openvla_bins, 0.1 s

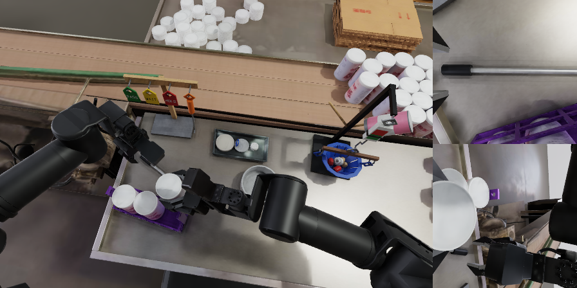R -125 118 633, -86 -7 51, 31 -86 41, 63. L -245 31 774, -1 43 90, -62 71 -34, 45. Camera 785, 0 -43 -90

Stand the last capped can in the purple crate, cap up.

125 136 125 128 128 128 52 128 128 128 128 128 128 107
